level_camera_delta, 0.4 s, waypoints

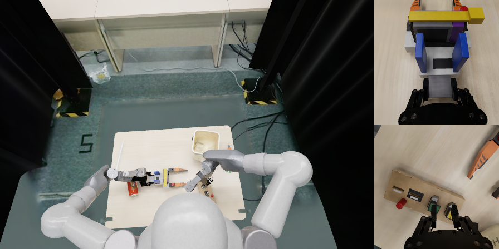R 59 1195 253, -17 97 -16, -65 1 76, 25. L -237 1273 289, 77 63 5, 7 -1 -100, 36. Camera 1299, -1 89 46, 100 2 0

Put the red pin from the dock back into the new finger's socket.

R563512452498490502499 L498501503500499501464
